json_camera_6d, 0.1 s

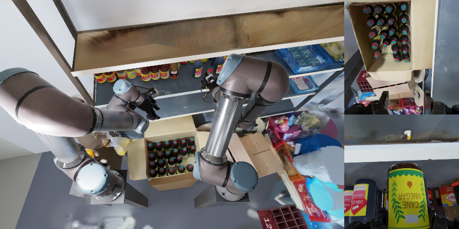R 232 -231 1147, -16 -60 79, -98 15 -9, 60. L -83 -7 1066, 50 40 77, -6 -87 49, 58. Camera 980, 0 -50 -87
{"right": {"position": [0.232, -0.231, 1.147], "rotation": [0.060, 0.790, 0.610, -0.985, 0.147, -0.093], "gripper": 0.060}, "left": {"position": [-0.083, -0.007, 1.066], "rotation": [-0.862, 0.296, 0.411, -0.063, -0.868, 0.493], "gripper": 0.058}}

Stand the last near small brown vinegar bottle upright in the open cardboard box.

{"right": {"position": [0.151, -0.175, 1.112], "rotation": [0.149, 0.762, 0.630, -0.913, 0.350, -0.208], "gripper": 0.021}, "left": {"position": [-0.081, -0.046, 1.036], "rotation": [-0.858, 0.340, 0.386, -0.121, -0.863, 0.491], "gripper": 0.058}}
